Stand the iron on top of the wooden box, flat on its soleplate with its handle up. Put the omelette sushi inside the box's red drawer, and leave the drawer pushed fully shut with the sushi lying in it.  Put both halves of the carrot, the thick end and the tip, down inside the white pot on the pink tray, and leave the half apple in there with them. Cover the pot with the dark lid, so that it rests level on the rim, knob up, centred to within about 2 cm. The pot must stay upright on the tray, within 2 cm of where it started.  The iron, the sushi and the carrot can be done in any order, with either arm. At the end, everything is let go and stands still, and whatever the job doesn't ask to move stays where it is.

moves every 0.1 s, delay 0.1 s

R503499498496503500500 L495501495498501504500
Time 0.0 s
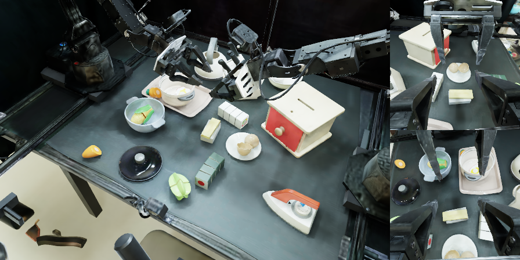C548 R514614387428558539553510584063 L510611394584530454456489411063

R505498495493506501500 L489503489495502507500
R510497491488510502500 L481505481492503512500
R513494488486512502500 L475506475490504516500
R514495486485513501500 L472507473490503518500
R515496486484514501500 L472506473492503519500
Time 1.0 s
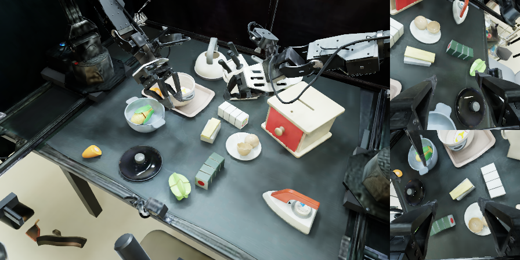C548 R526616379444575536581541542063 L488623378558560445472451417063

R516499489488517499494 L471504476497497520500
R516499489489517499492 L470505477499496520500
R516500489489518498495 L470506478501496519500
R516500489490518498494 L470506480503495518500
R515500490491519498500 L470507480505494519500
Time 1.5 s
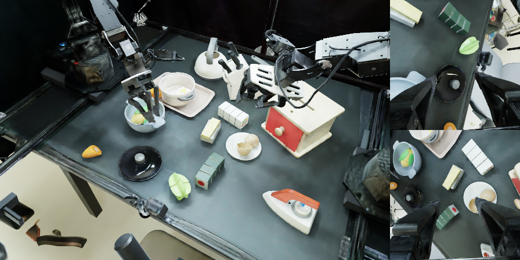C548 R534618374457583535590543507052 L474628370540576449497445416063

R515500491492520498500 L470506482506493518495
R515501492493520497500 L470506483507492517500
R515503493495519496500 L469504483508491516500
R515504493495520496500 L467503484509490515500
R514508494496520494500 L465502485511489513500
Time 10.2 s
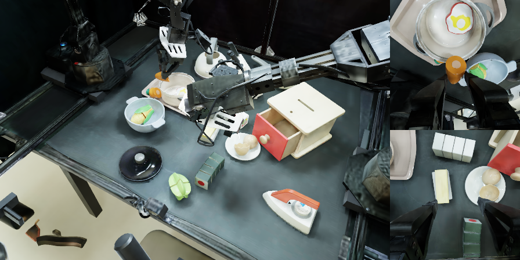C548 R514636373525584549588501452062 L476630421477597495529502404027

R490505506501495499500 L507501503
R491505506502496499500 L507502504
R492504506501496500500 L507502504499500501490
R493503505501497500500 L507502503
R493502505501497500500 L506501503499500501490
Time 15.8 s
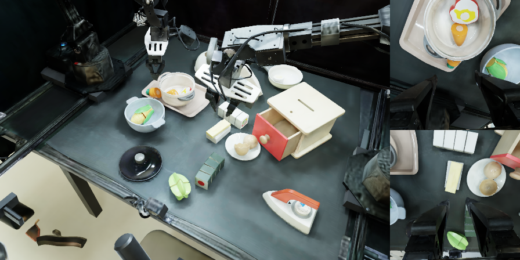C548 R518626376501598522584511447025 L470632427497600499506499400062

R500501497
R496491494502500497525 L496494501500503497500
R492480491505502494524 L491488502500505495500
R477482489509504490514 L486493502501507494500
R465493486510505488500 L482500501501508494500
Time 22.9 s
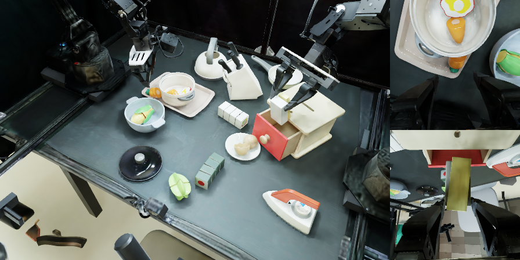C548 R550616370451580466556500417038 L465640428516599498488500401057

R504530502
R506530504
R506530504
R505527503503501494490
R504523501506500490490
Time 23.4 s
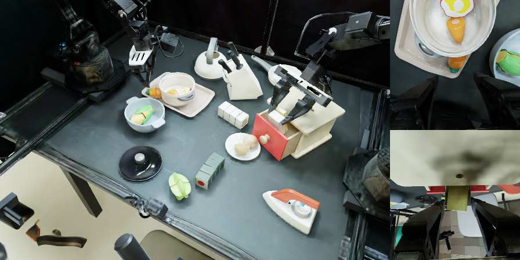C548 R553629372452581468555500417038 L465640428516599498488500401057

R502517499509499486490
R502514498510498484490
R501510499511498484490
R501507503513498484490
R500505505514498484490
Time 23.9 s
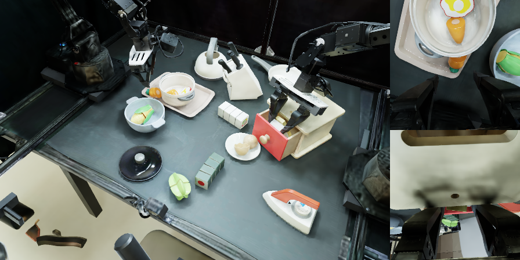C548 R554636371473594478555496416038 L465640428516599498488500401057

R501505506514498484490
R500505505513497485490
R500505505513497485490
R501507505513497484490 L501510501
R501507506513497484490 L502521502
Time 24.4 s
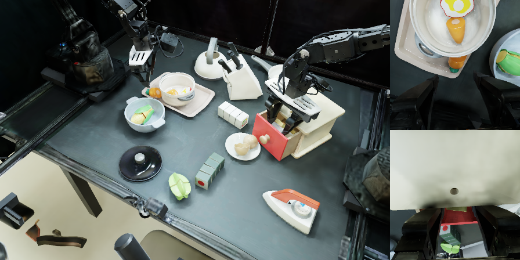C548 R556639372497600495554497416038 L465641428516599498488500401057

R501508505511497486490 L501529502
R501509506510497488490 L501530503
R500504506507498492490 L501527503
R499501505504498496490 L500524503
R498498504503499499514 L499515503501499501460
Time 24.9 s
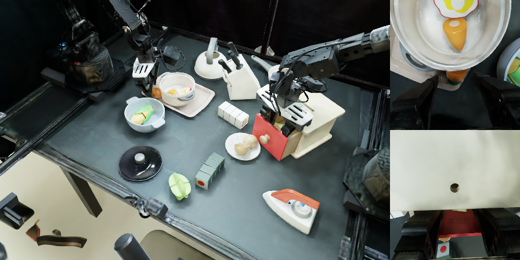C548 R557643372513599505555497417038 L466652427517599498487500401057

R498498504503499500508 L499507504501499501460
R498498504502499500505 L498503504501499501473
R498498503 L498502504501499501484
R498498502 L498502504501499501485
R498498502 L498502504501499501485
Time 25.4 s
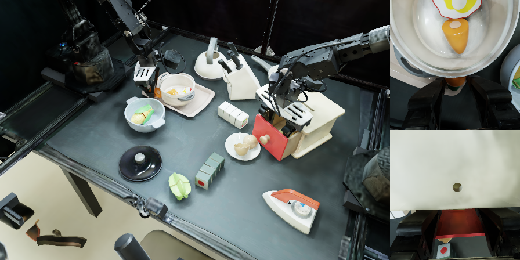C548 R556643373513599506556498417046 L467654427517599498488500401032

R501486503 L490493501
R502474504 L483485498
R503461504 L481474494500494500490
R503454504 L481468491500489498490
R497455500503502497500 L490462493500483498490
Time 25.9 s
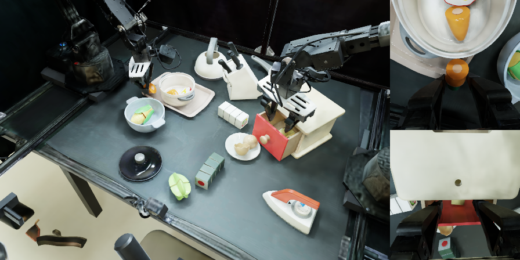C548 R557632374514599507557498418046 L460647427515599501498502400032

R492459496505502493500 L501455494500481497490
R485471490506500491505 L515454496500480496490
R481482486506499490505 L522456497500481496490
R485491489504499493500 L519469496500487497490
R486498490505499493500 L526476499500486497490
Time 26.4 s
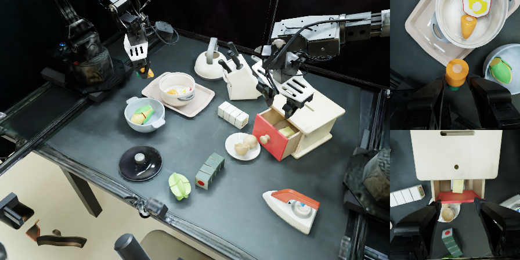C548 R552621371526595515555498417051 L463631427516598508527503404032

R486505490505500492500 L535479501500483496490
R489505491504499494500 L530483501500486496490
R491507492504499494500 L533489502500485496490
R492509494504500494500 L536495502500484496490
R494508494503500495500 L532496503500486496490
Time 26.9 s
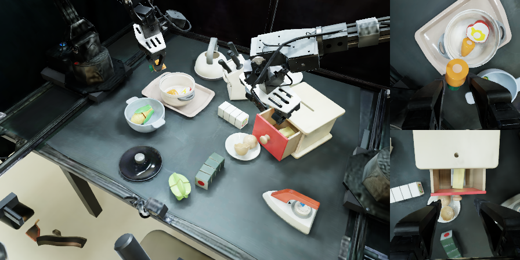C548 R548624369536591522555498416051 L475628428516598513550504413032

R495507495503499496500 L529498502500489496490
R496506496502500496500 L527500501500490496490
R496506496502500497500 L525501501500490496490
R497505496502500498500 L522500501500492496490
R498503497 L516498500499495497490
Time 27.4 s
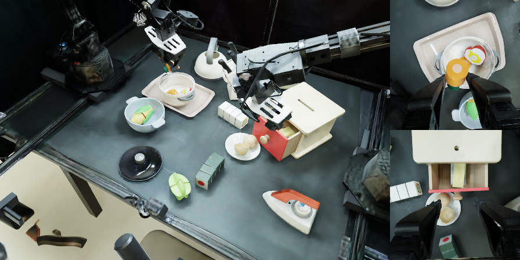C548 R547627368541588525555498416051 L483630430516597518563504423032

R499502498501500498500 L514497499499496497490
R499502497 L513498500499495497490
R499503497501500498500 L513498499500495496490
R498503497502500498500 L513498500500496496490
R499503497 L513498499499496496490
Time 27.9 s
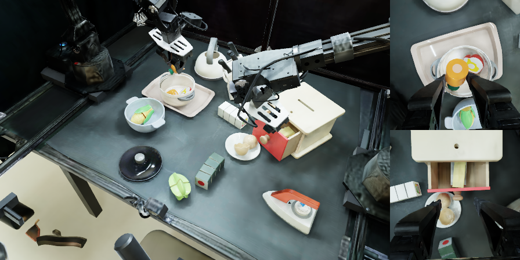C548 R546629368544586527555498416051 L486632431516597519569503428032

R499502497501500499500 L513498499499496497490
R499501498 L511496499499498497490
R499500498 L508494498
R499499498 L507493498
R500499497 L506493498
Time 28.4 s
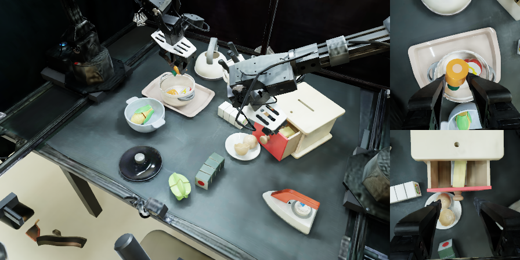C548 R546629367545585528555498416051 L488634431516597520571502430032

R500499498 L506493498
R500499498 L506493498
L505494498
L503496499
L502497500
L501498500
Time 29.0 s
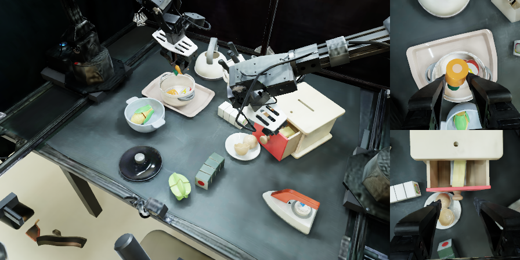C548 R546629367545585528555498416051 L489632431518597519571501430032

L501498499
hold
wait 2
R505509503 L498504499500497500490
R509519506 L497509498500493500490
R517521511 L494514499500488501490
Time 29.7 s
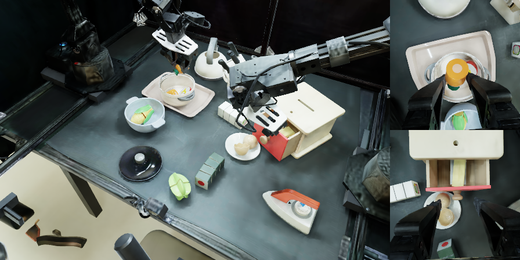C548 R546632367543586528556499417051 L490632431519596519575499433032

R524518516 L490518500501484502490
R529515520 L489521500502486503490
R531513520 L489523500502489503490
R528516518 L490525501501495503490
R525519516 L492527500501499503490
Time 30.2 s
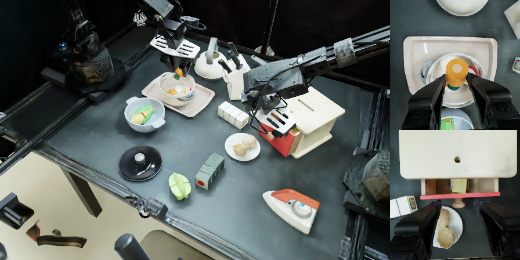C548 R556638373543586528555500416051 L489638431515596522587498450032

R523515514 L492527501502501503490
R522510513 L492525501502501503490
R516505509 L492518501501501503514
R512504505 L492512500501501503509
R511503505500502497500 L492508501501501503505
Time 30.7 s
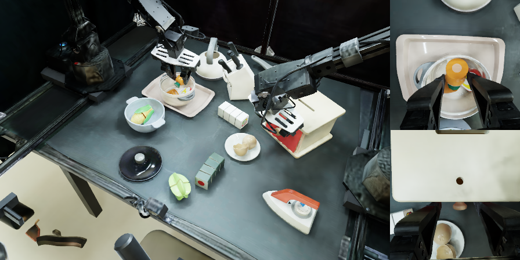C548 R560641376542586528556500417051 L489644430515596522587497451042

R511503505500502497500 L491508501501501503500
R503495499500501497500 L491496503501500503500
R496487494500501497500 L492484504501500503500
R491484491497496497500 L492477495
R487485490494490499500 L494475484499501501500
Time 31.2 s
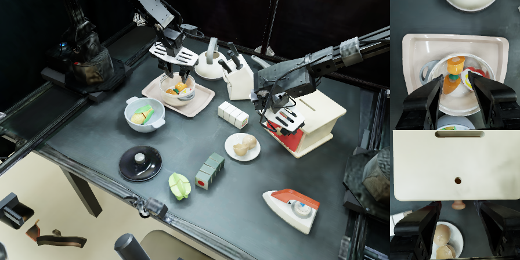C548 R560638376545585528556497417051 L487640431513596524587500452040

R487488488492487500500 L491479471498503502500
R488490488492487501500 L488481463498504502500
R488491487492487501500 L487483459497503501500
R491493491495491501500 L490488472
R491494490495490501500 L491490471498502501504
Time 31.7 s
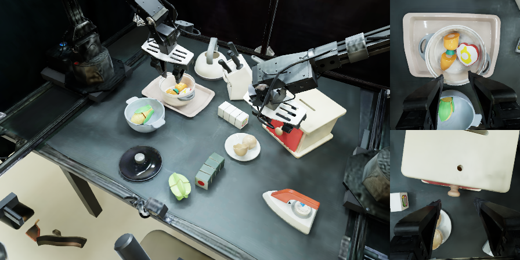C548 R557635372542587525569488429051 L482633418511597521586501448040

R490493488494488501500 L490490467498502501500
R490493486493487501500 L488489459498503501500
R491494489495491501500 L490493469498503501500
R491494489495490501500 L490498469498503502506
R491493487493487501500 L489501466498502502506
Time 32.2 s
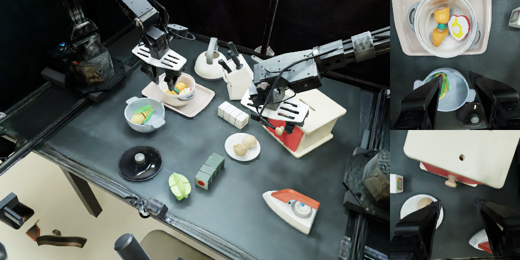C548 R555633368539589524579482441051 L478630406511598517584500446046

R491493485493486501500 L488500462498503502500
R491492483492485502500 L487503459498504502500
R492492481491483502500 L487506459498504502500
R493494484493486502500 L489506468498503502500
R495495482493485501494 L489507468498503502500
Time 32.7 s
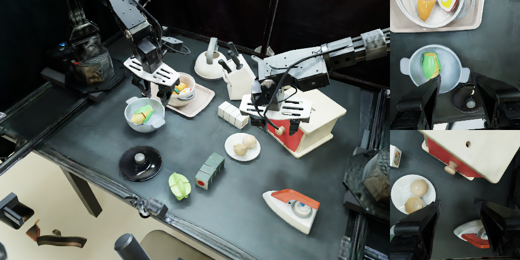C548 R553630362533592521590476463051 L473631390509599514582501443049

R496495479491482501494 L490508466
R499495476490479501493 L488508464498502501500
R501497475490479501500 L487508464498503501500
R502499475490479501500 L488507467498503501500
R502500475490478501500 L489506470498503501500
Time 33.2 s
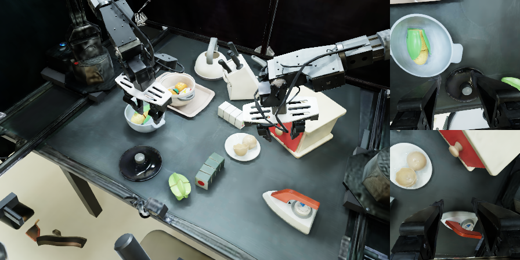C548 R553627353527595517596474494042 L469635377508599512581501441049

R503501475490478501500 L490505472498502501500
R503501474490478502500 L491504474498502501500
R503502475490478502500 L492503477
R503503475490478502500 L491503479499502501500
R503503475491479502500 L492503480
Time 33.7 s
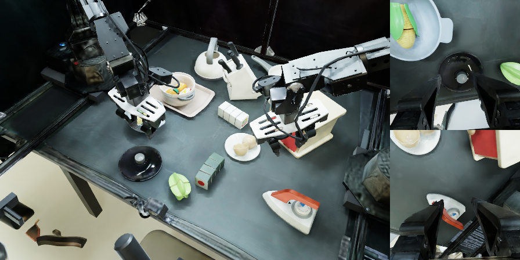C548 R554627344520597510593478530042 L466637367507599510579500439049

R502503475491479502500 L492502482499502501500
R503503475491478502500 L492501484
R503504475491478503500 L493501485
R503504475491478503500 L494502486499501501500
R502504476492479503500 L494502488
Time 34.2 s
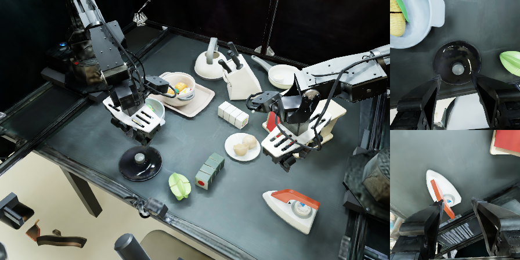C548 R556627335514599503578487561042 L464638361506599509578501438049

R501503483494486502500 L495501491
R501503485495488502500 L496500494
R501504486495489502500 L497499495
R501504485495489502500 L498498496
R501503487496491502500 L497498497
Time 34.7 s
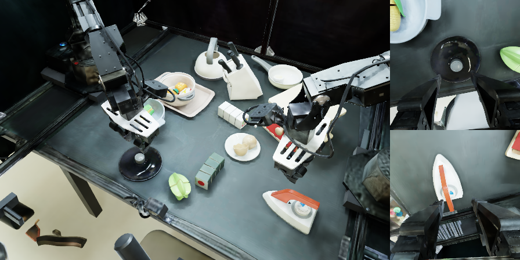C548 R557628329511599498565494575042 L463639359506599508578501437049

R501504488497491502500 L497499498
R500504488497490502500 L499499498
R500504488496490502500
R500504490497492502500
R500503492498496501500
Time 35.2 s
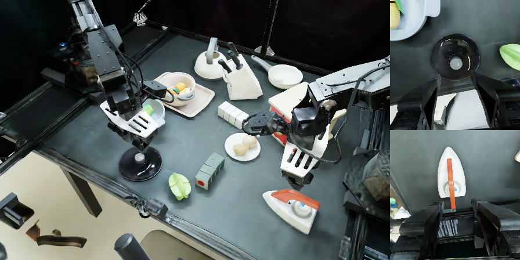C548 R557629326508600496555499583042 L463639358506599508578501437049

R500503494
R500503495
R500502496
R500502496
R500502496
R499502496
R499501498
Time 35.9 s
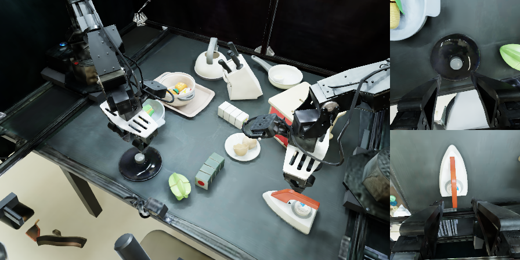C548 R557629325508600495555500584042 L463639358506599508578501437049

hold
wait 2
L500508500
L500516499
R499511499 L500525500
R496522497 L498530503
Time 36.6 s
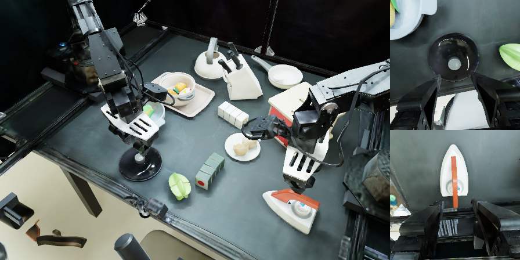C548 R557630325508600495554500584042 L463642357506600507578500437049

R498529496 L498529505
R500531497 L498526505
R501527499 L500523506
R501522499 L502521508501499500500
R501513500500500500460 L502514507500499500461
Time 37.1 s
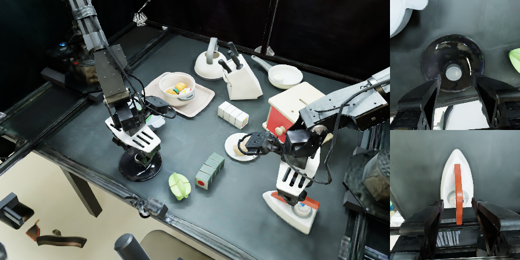C548 R556642324508600495554500584042 L463652357506600507578499437049

R501506500500500500460 L501508507501499500461
R501502500500500500472 L501505507501499501474
R500501500500500500491 L500506508502500501485
R501501500500500500491 L500507508502500501485
R501501500500500500491 L500506508502499501485
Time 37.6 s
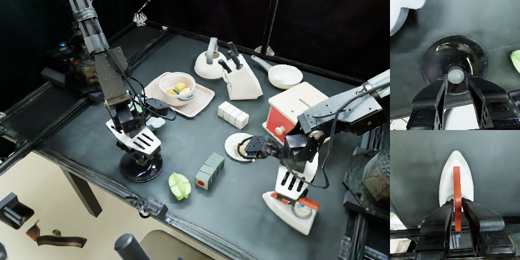C548 R557643323508600495554500584010 L464652357507600506578498437025

R501490500 L499494506
R500479500 L497482505502501501490
R503468509 L499463507
R502461517499500503491 L502445505498500500490
R506453530498501504490 L510438514496500500490
R509447538498502504491 L517440527496500500490
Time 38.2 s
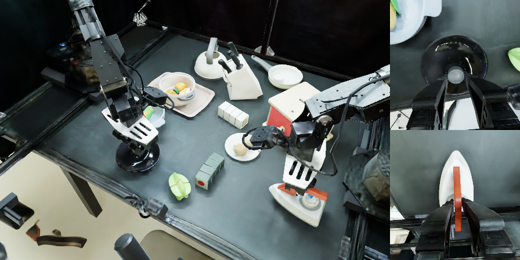C548 R560633328510599494552500586010 L462640360505600509577502436025

R509451537499503503490 L522456535497499500490
R508457533500503503491 L520471539
R507462530 L516483540
R504472521 L510488529
R505475524 L510491530
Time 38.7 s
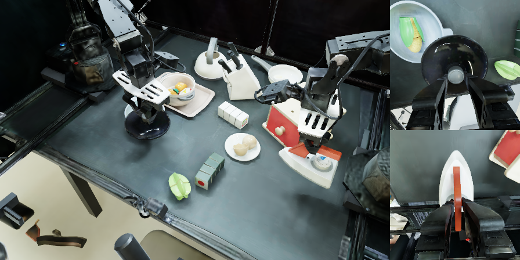C548 R565617341509599492554502584010 L470627375505600506578500437025

R506474529 L510493535
R508472536 L513493541
R505477528 L511495531
R505482530 L510496531
R506484534 L511497534
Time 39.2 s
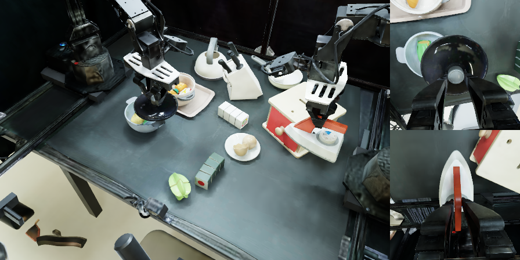C548 R569610352508599492552503585010 L474625388504600506577501436025

R508484542 L513497541
R506488532 L510498532
R505491531 L509499532
R505493534 L510500536
R507493541502501500490 L513500542
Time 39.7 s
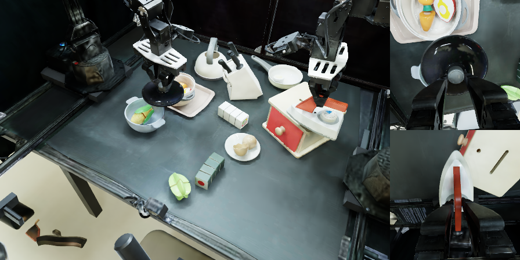C548 R572607366507599492552503585010 L479625402504600506577501436025

R505494530 L510500531
R504494526 L508501529
R503495523 L507502528501500499490
R503495523 L508502530
R503495521 L507502527
